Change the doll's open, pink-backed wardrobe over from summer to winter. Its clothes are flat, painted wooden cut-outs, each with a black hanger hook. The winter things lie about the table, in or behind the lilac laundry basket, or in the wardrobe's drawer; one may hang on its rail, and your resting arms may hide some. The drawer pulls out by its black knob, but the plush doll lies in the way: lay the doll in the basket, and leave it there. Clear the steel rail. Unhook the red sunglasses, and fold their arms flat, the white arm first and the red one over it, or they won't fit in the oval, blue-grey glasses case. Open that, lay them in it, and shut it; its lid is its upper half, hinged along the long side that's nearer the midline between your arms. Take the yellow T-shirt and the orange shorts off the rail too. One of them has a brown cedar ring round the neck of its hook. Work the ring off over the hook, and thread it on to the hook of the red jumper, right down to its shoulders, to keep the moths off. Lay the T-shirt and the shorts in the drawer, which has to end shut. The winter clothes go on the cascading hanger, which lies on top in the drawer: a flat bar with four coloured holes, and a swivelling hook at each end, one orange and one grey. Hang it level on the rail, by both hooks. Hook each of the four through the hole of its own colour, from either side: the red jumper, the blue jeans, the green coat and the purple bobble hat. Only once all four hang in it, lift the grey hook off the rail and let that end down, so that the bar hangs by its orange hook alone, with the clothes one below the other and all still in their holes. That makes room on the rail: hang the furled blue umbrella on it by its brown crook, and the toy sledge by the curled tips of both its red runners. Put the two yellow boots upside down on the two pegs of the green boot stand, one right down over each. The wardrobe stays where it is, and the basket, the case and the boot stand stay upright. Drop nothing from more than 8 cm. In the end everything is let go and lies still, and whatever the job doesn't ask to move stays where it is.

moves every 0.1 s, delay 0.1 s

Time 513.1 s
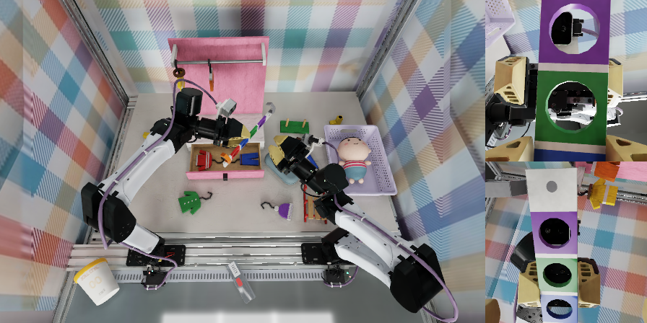C560 R518649354427475564490596527078 L502648353597518484514404477037

R501493499 L501493500
R500497500 L501493500
L501493500
L501493500
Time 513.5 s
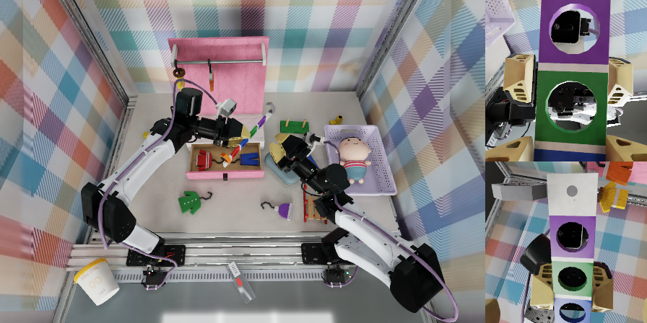C560 R518648354428473563489595528078 L502648353597518484514404477037

L501495500
L501498500
hold
hold
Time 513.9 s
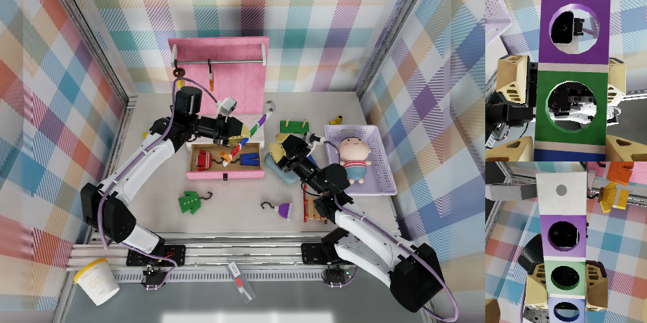C560 R518648354428473563489595528078 L502646352597517483513404476037

hold
hold
hold
hold
hold
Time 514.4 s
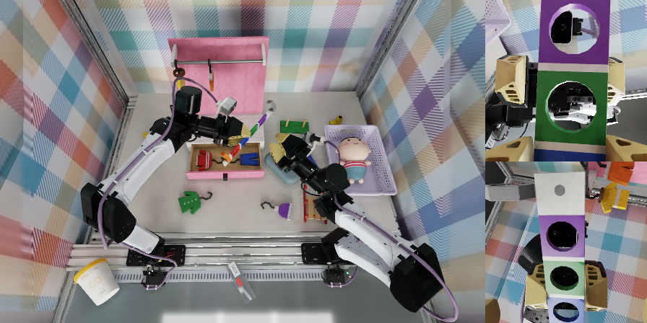C560 R518648354428472563489595529078 L502646352597517483513404475037

hold
R491495507499500497500
R484491513498499495500
R482491515498499493500
R483500515497500492500
R485509513496500491500
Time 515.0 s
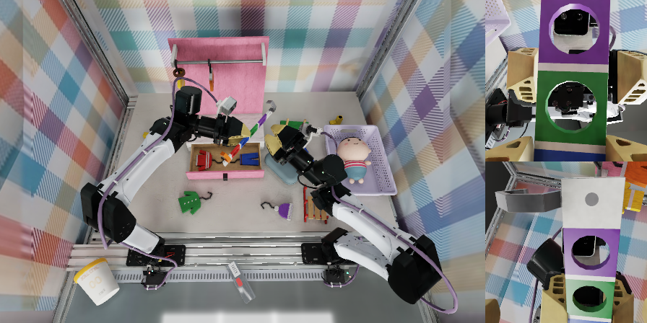C560 R514640358427471562488595530078 L502646352597517483513404475037

R486512512496500491500
R488512510496500492500
R490512509496500493500
R490511508497500494500
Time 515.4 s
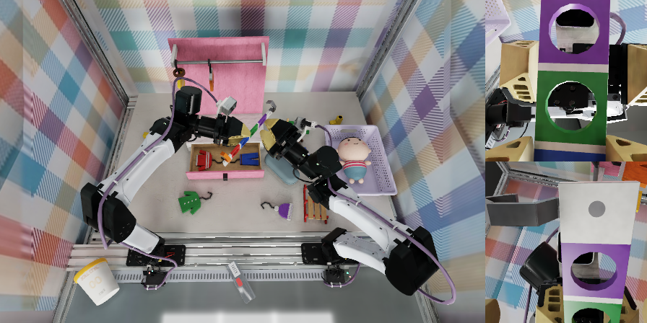C560 R510640360425475562491596528078 L502646352597517483513404475037

R491512508497500494500
R491511507497500494500
R491510507497500494500
R493510506498500495500
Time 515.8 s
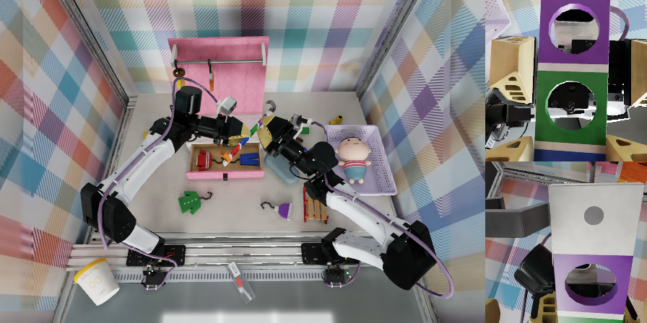C560 R508640362425476561492596527078 L502646352597517483513404475037

R495511504498500495500
R497513503498500495500
R498511502498500495500
R498511502498500495500
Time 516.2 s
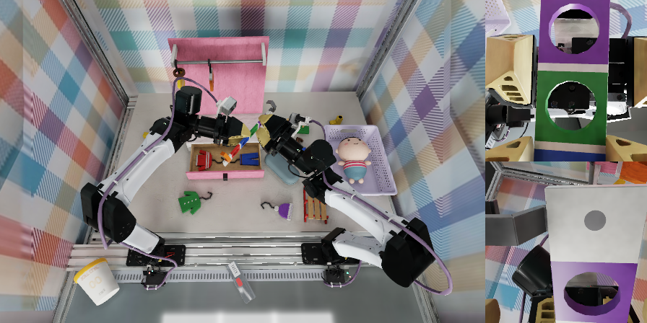C560 R507640363424477561492596526078 L502646353597517483513404475037

R498511502498500495500
R498511502498500495500
R498511502498500495500
R498510501499500496500
R499507501499500497500
R499504500
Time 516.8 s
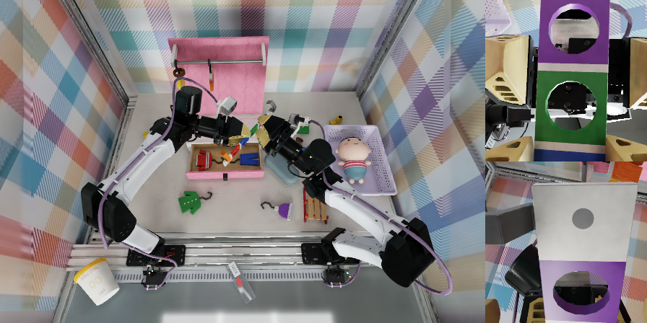C560 R507641363424480562495597525078 L502646353597517483513404475037

R499503500
R499502500
hold
R500501499500500500460
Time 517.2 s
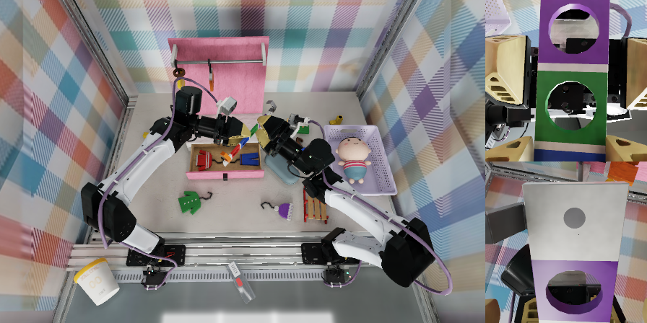C560 R506642364424481562496597525078 L502646353597517483513404475037

R500501499500500500460
R500501499500500500460
R500500499501500500461
R500499499501500500465
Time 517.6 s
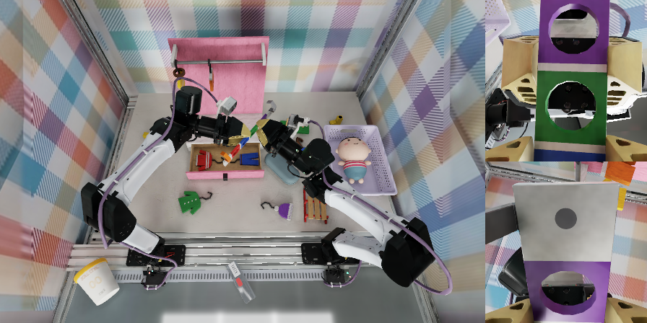C560 R506643364424482562497597524036 L502646352597517483512404475037

R500499499501500500465
R500499499501499500465
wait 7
R499499498
R499499498
hold
hold
L499500501500499500518
L498499502500499500518
L498499502500499500517
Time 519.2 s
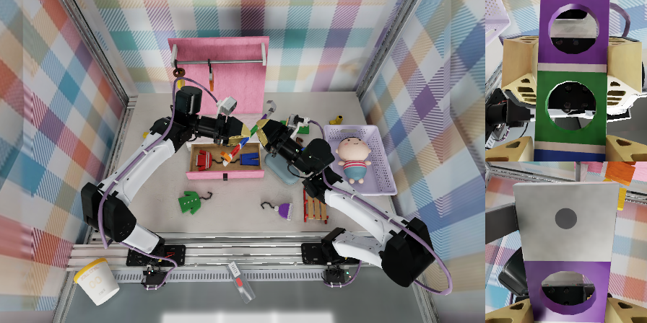C560 R506643363424482562497597525036 L502646352597517483512404475052

L498499502
L498499501
L498499501
R501500500 L484497504502495500500
R502500500 L470495507502490499500
R502500499 L470495505502490499500
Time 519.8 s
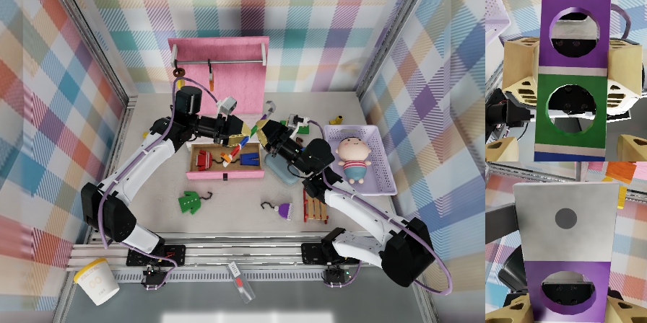C560 R506643363423482562497597525036 L501646353597517484513404476053

R503500498 L468493505507487501500
R504500497 L470489507513485503500
R516501506500505501490 L474494511515483506500
R529501515500510501490 L479501513516483509500
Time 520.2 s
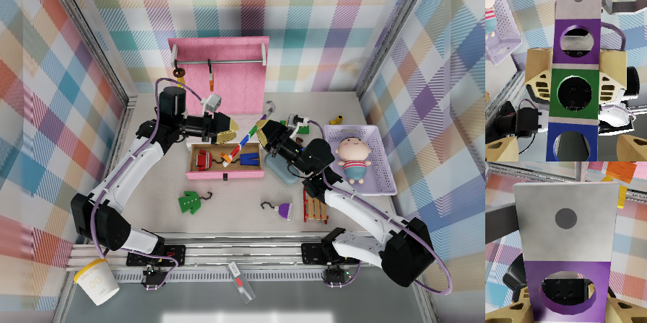C560 R506643363423482562497597525036 L493644357598518497517405473053

R533501517500511501490 L486505510513486509500
R536502519499512501490 L488506511513486510500
R536504520499512501490 L488504511514486510500
R537505522499513500490 L488501510515486510500
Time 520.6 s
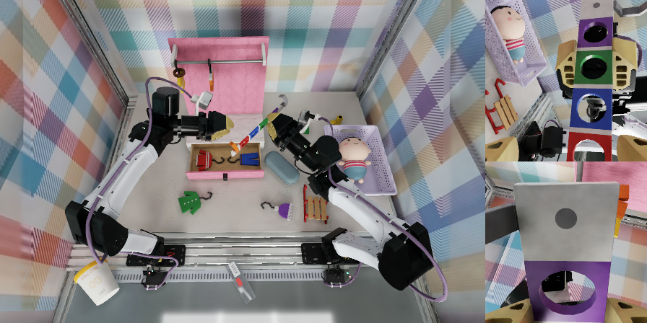C560 R516641370431481570500596526036 L489646361596525513528410466053

R525506514498509500490 L487499512518485511485
R513506505498504501490 L487500514519483512485
R505506500 L487500515521482513491
R504506500 L486501516521481514500
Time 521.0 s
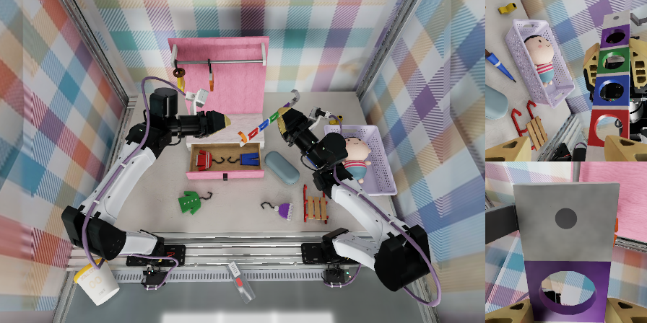C560 R523641374437481575502596526036 L487647365590532529542418460040

R504506500 L484501519522480514500
R504506500 L484499521524480514500
R504506500 L483496522525480514500
R504506500 L483492523526480514500
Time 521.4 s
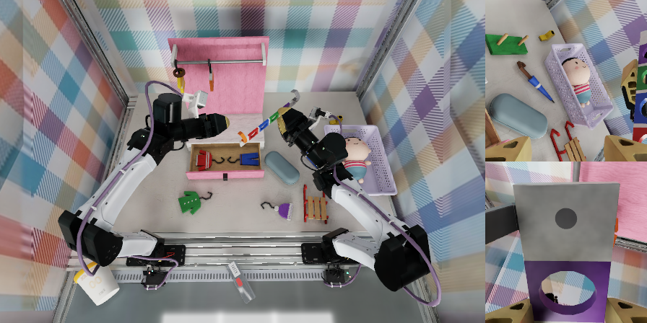C560 R523642374437481575502596526036 L485651370579539548559431458039

R504505500 L482488524527479513500
R504504499 L481487523527479513500
R504504499 L480485523527478513500
R503504499 L480483523527478512500
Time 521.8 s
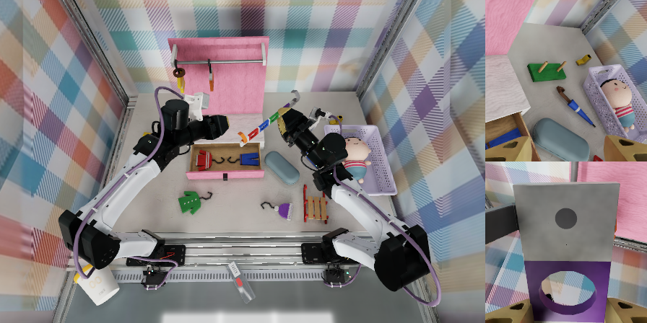C560 R523642375437481576502597526036 L483654375564540565575449458039

R503503499 L479481523527478512500
R503504499 L478481523527478512500
R503503499 L478480523527478512500
R503504499 L479481523527478512500
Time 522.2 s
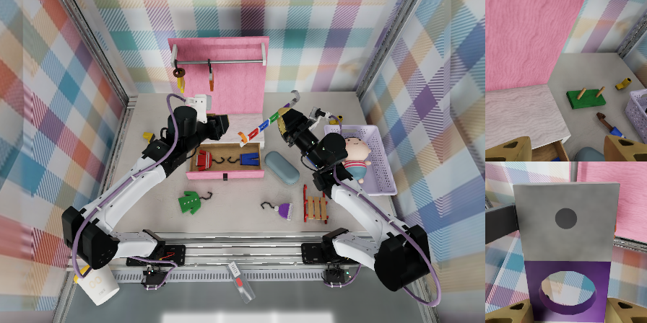C560 R523642375437481576502597526036 L480656381547534582587467463039

R503504499 L479482523526478512500
R503504499 L480485523526478512500
R503503499 L481488525524477512500
R503503499 L481488526524477512500
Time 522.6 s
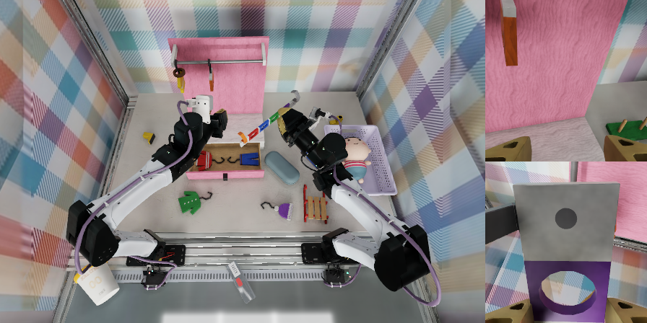C560 R523642375437481576502597526036 L476655388527519595596488475039

R503502499 L483485525519480509500
R503501499 L484484522515484506500
R503501499 L486482517512488503500
R503501499 L488481515510491501500
